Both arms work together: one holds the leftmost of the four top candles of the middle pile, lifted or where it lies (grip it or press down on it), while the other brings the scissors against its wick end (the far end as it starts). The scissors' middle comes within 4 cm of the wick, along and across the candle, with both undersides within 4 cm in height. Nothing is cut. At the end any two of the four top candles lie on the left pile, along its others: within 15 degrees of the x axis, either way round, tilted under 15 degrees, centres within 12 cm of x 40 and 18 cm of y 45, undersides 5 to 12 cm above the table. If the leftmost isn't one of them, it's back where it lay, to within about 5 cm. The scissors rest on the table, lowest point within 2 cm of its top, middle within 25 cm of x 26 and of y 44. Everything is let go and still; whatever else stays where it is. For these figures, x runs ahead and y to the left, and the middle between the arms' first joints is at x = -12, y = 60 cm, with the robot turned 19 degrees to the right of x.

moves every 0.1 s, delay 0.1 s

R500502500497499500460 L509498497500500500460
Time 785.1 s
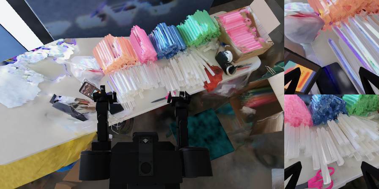C570 R560786364500535594600501500100e570784243 L441786365496561579600503503099e435784254

R500503500494498500460 L516498494499500500460
R501503500491496501460 L534492490500501499460
R504503502488494500476 L548489486500502499476
R507501504486494499492 L558491483498507499492
R507501504485494500500 L559493481496512500500
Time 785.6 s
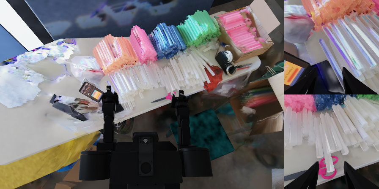C570 R558792362491554584600504507041e574783246 L453783362496562578600505502041e440785254

R506502504485494500500 L551496484495517502500e496499505
R507505503485494499500 L545498486494520502500e487498511
R507508503484493500500 L536500490493522504500
R506509503483493500500 L525496496495520504500
R507509504483494500500 L522495500496520504500
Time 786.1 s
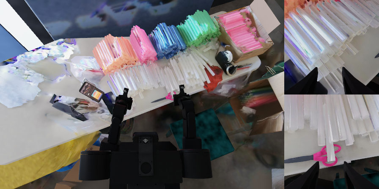C570 R559796361480577561598510519040e581781257 L478783354518572567595505469041e441785258

R504509503483493500500 L521500498494520505500
R504511502483493500500 L518504498493520505500
R505511502483494500500e525484529 L517507500493520505500
R505511502482494500500e528480530 L514508500493519506500
R509512501482492497500 L515508500492519505500e475483537
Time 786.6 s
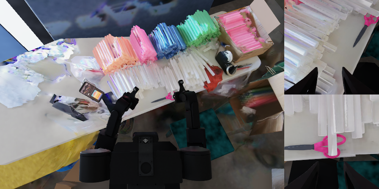C570 R559801360471592527594521528040e590775271 L492781352538580547574505433041e433781272

R506510504485495499500 L514508500493518505500e474481538
R502509503488496500500e531472528 L507510502494517508500
R507508507492496497500 L507509500494512504500
R507505513495498496500 L505508501496508503500e483484523
R497502516e506485522 L500507500497504502500e479483519
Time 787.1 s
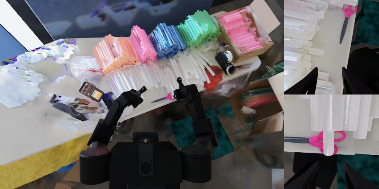C570 R561804362470595508592526530040e601766282 L500782351545585529554501416041e427775285

R492501516e507484522 L491506503499501504500
R501502509 L493505502
R508501504 L497504501e493495504
R505502500 L497504501e493495504
R503501500 L494504502
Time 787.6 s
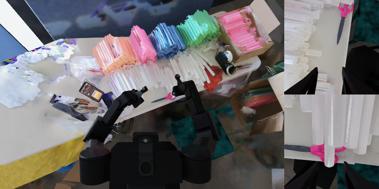C570 R558804366470595506591527531040e601762289 L500783351544586527552500414041e423771289

R503501500 L496503502
R503501500 L498501501
R503501500
R502500501
hold
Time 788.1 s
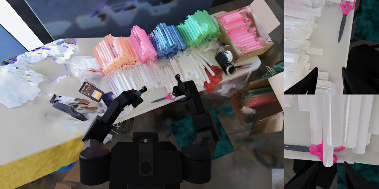C570 R559804366471595506592526530040e602762289 L498784351543586527552501415041e422770290

hold
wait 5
R499503503
R498505507
R496505511500501500500e503489514 L508505501500502502500e496490514
R494504514e503485518 L517510503499504503500e499487523
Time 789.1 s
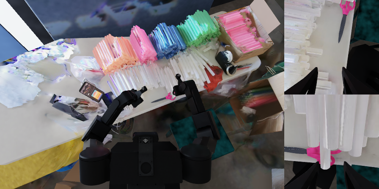C570 R559805369470595507592527529040e602760291 L499784351543586526552500415041e422770291

R498502514 L528517506498509507500
R500501515 L538523507496510508500
R494502515 L551527506495511508500
R489502515e495487520 L556526506496512507500e546485538
R486502516e495486522 L542525507496508508500e537482533
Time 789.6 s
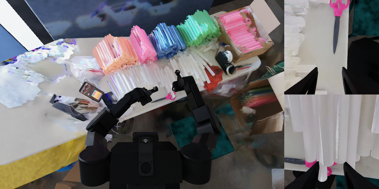C570 R558806376471595507592526528040e601755299 L515794354536592516538501408041e431764305

R493502515 L528523507497505509500
R495503515 L526522503496502507500
R489503514 L528522501496502507500
R485502515e488490519 L525518503498502507500e531488516
R487502515e490488519 L520515504499501507500e527485516
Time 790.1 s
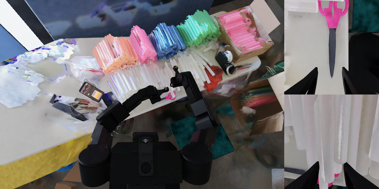C570 R555806384471595507592526528040e599750307 L527805358524597508533500405041e445758315

R493501508 L512508501499501504500
R494503501 L510502497
R493503498 L510499495
R492503497 L510498495
R492503498 L510498495
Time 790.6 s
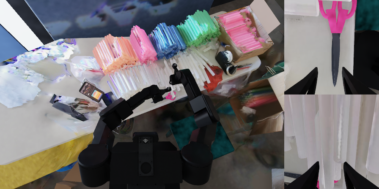C570 R555805388472596508593525528040e597747311 L528809360518598508533501406041e450754319

R492503498 L510498495
R493502499 L509498496
R496501499 L506499497
L502501498
L500501499
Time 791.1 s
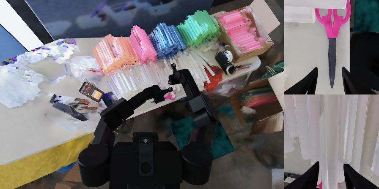C570 R553805388471595507592526529040e596747312 L531808359520598508532501405041e452754319

hold
R500502498500500500489 L502507499
R499504497500500500489 L503512498
R499504497500500500495 L502513497
R499504498 L501512497
R499503499e503494503 L500512497e502496503
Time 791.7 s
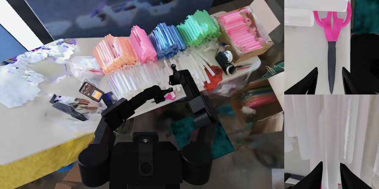C570 R553807387471595507592526529029e596747311 L532810359521597507532500405041e453754319

R499504499e503493503 L500513496e502496504
R501504498 L498508499
R503505498 L496504505
R503507499 L497505505
R503508498 L497506505
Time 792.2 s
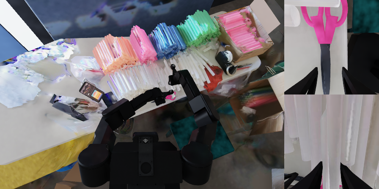C570 R552807387470595508592527530029e597746312 L533815357521598506531499405040e454754319

R503508498 L496506503
R503507498 L496506502
R503508497 L495506502
R503507497 L495506501
R503507497498500500471 L495506501500500502460
R503507497498500499471 L495506502500500502460
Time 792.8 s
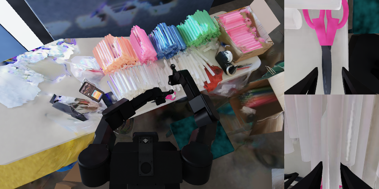C570 R553807388470595508592526530020e597746312 L534815358522597507531500405026e454754320

R499506496499500499482 L495505501500500502475
R499506496499500500482 L493505503500499502486
R499506496499500500482 L494505502500499502486
R499506496 L493506502500499502486
R499506496 L494506502
R499506496 L493505502
R499506496 L493505502
R499506496 L493505503
R499506496 L494505502
R499506496 L494506502
R499506496 L494506502
R499506496 L493506502
R499496496 L487503500
R499487496 L481500498
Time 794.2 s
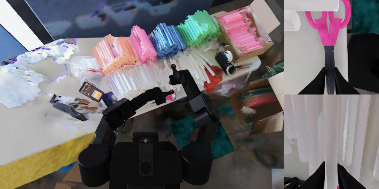C570 R553807388470595508592526529020e597745312 L534815357522597506530500405015e453754320

R499479496500497499490 L471498493
R498473498502495499490 L461500490
R499472501504494498490 L460500485
R502476502505493497490e514481504 L461500483
R503478502505491496490e514478506 L465486486
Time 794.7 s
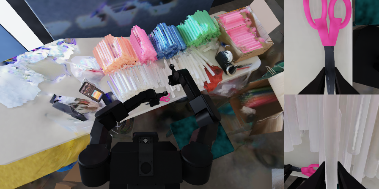C570 R550802384472596504591525534019e599744312 L521814354519598507530501405015e442755317

R505476503506490493490 L471473489
R502478503506490494490 L482454497502500498490e469483505
R498482500506489495490 L490441500502500496490e474475513
R500483501506489495490e509480506 L487438520505498499490
R502482502505490495490e510477507 L485443534505493499490
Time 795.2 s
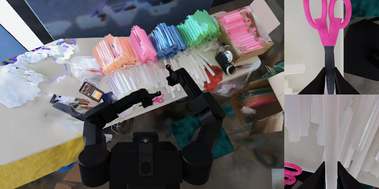C570 R548798382479598505584515553019e602738314 L509797351518598505534498406015e429750318

R505480503506490494490 L486460545504487498490
R502482502506490495490 L485473553503484499490e495466522
R500485499505490496490 L483482558501482500490e500462524
R500484500505490495490e507480506 L478484563503483504490
R502483502505492496490e507478506 L484488560501482501490
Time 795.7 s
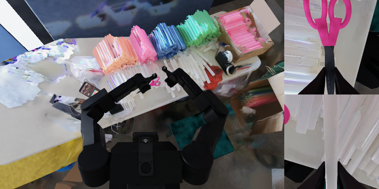C570 R548795380486599507575506566019e603733316 L504785372517598511554500416015e429737327

R504483504504494497490 L494488557500483499490
R504488503503498499490 L514488554501489499490e539469523
R504491503 L525489553501493499490e552464524
R504491503e505486503 L527500544501497502490
R505491503e505484504 L527512534
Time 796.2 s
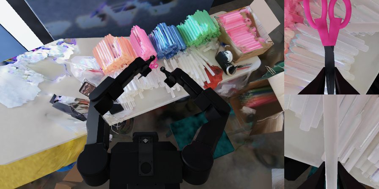C570 R547793380487599508571503571019e604729318 L510782401517597516569500428015e447725335

R507489504 L513519521498497502490
R503492504 L500517515499496503490
R500497502 L492507511500497502490
R499498501 L489500507500497502490
R500498501 L496494506
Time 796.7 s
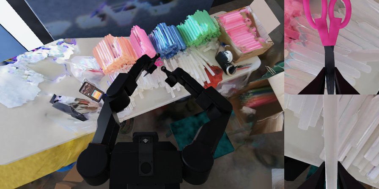C570 R548791381489599510570501571019e605726319 L515790405515598513571498430015e466719337

L500492505
L500492505
L501492504
L501493503
L500497502
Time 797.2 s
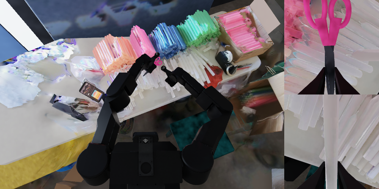C570 R548790381489599510570501571019e606725319 L514789406515598514571499430015e466718337

L500498501
L499498501
hold
hold
hold
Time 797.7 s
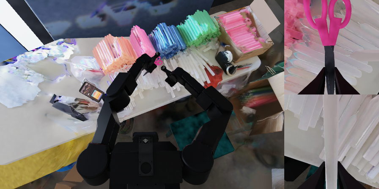C570 R548790381489599510570501571019e606725319 L515789406515598515571500429015e466718338

hold
L503500497
L506501494
L507503491
L504506491
L501511490
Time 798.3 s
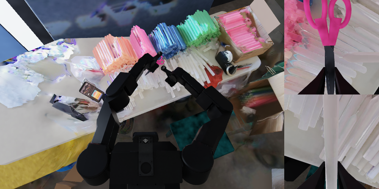C570 R548790381489599510570501571019e606725319 L518786406515597517571501429015e465718338

L498513491
L499512491
L499511491
L501511490
L500511492
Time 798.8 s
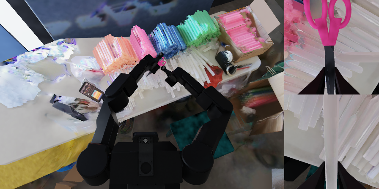C570 R548790381489599510570501571019e606725319 L520786403515597517571501429015e464720337

L497511494
L496511495
L496511495
L496511495
L496511495
L496509496
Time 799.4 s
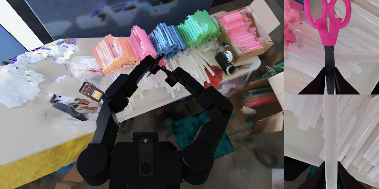C570 R548790381489599510570501571019e606725319 L521787402515598516570500429015e463721337

L498504498
hold
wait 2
L496491503
L494483506
L485480498
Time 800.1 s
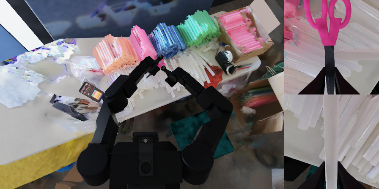C570 R548790381489599510570501571019e606725319 L519789401514598514570500429015e461722336

L479475491
L474483474502502497490
L474496456500502498490
L482505444499507498490
L489502444501511497490e452512484
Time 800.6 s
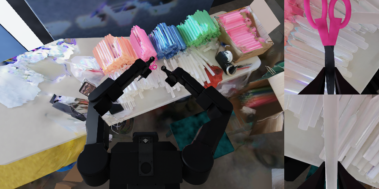C570 R548790381489599510570501571019e606725319 L503783388513598514572501430015e437728333

L501501447502515497490e466503489
L507506445500520499490
L515511447499520499490
L517515446499520499490
L515524453499518499490e498504497
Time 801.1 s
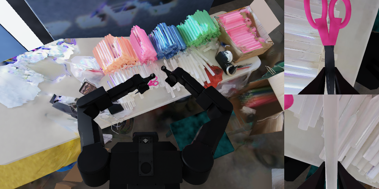C570 R548790381489599510570501571019e606725319 L504786366517598512552501414015e424733328

L513530460500517500490e502503499
L509539476499511502490
L511543492499504500490
L508540499
L508531499
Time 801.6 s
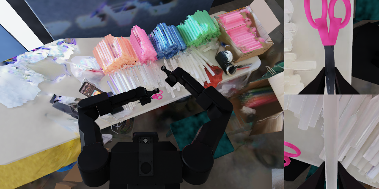C570 R548790381489599510570501571019e606725319 L509804354520598508534501406015e426737326

L508521500
L506518501
L506517499
L506517497
L506511498
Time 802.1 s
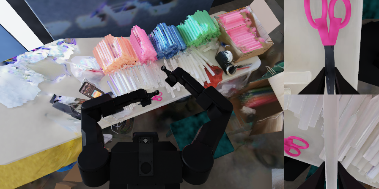C570 R548790381489599510570501571019e606725319 L509811354520598509535501406015e429740325

L506506498
L507503499
L507502499
L507502498
L506502498
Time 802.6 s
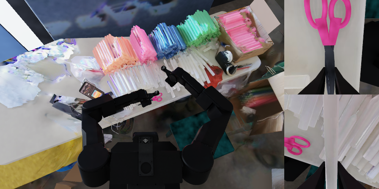C570 R548790381489599510570501571019e606725319 L510813354519598508535501406015e430741325

L503502499
hold
hold
hold
hold
L501500499500500500527
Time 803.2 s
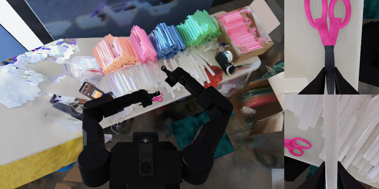C570 R548790381489599510570501571019e606725319 L511813354520598508534501406015e431741325

L500500499500500500527
L500500499500500500522
hold
hold
hold
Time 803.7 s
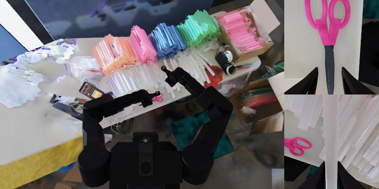C570 R548790381489599510570501571019e606725319 L511813354520598508534501406039e431741325

hold
L500491500
L500482500
L497463500
L492449501
Re500491504 L474445504503499497500
Re500490504 L458451500503499498500
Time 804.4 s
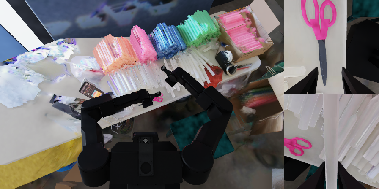C570 R548790381488599510571501571019e605725319 L510802350519598506533500406039e426739325

R495498500 L447462492
R486498499 L449464490
R465495497 L449464491503496497500
R447492497500497501490 L448466492504492496500
R433488497500496502490 L447473491505488495500e446474467
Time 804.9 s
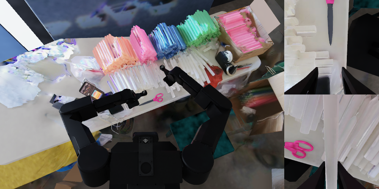C570 R543789381491599510573500568019e602724322 L486788345520598509537501407039e403730316

R433487498501498502490e462494524 L450479489505485494500e450478462
R437490497501501501490e460494522 L454485488504485495500
R439492494500503500490 L460490488504484494500
R437496492500506501490 L463492490504484494500
R437499491500509501490 L463491491505484494500
